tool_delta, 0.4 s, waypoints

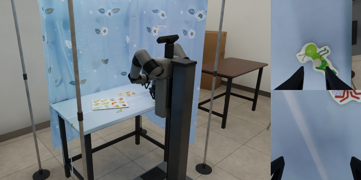R 87 739 2133, 0 100 0, -36 0 93, 88. L 167 782 1927, 0 100 1, 50 1 -87, 28. Camera 820, 0 34 94, 100 0 0

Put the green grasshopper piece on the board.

R500500500500500500501 L500504523501501501501
